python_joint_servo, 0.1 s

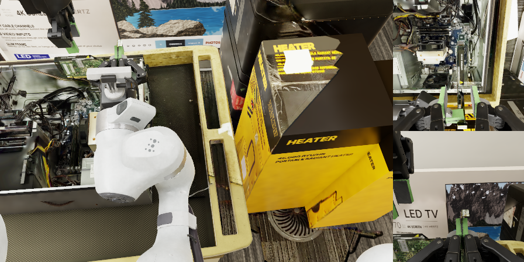R joints -66 -92 91 -117 -9 181 103, 607 157 306, 100 -3 0, -3 -100 -1, 3. L joints 18 12 -26 -94 5 104 -96, 615 250 350, -2 0 -100, 100 -4 -2, 39. Camera 77 39 957, 43 -5 -90, -11 -99 0
right.servo_j([-1.159, -1.607, 1.597, -2.036, -0.158, 3.164, 1.794])
right.gripper.move(0.003)
left.servo_j([0.321, 0.212, -0.459, -1.637, 0.085, 1.814, -1.669])
left.gripper.move(0.039)

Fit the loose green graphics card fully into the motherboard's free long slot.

right.servo_j([-1.156, -1.584, 1.598, -2.041, -0.166, 3.163, 1.787])
right.gripper.move(0.000)
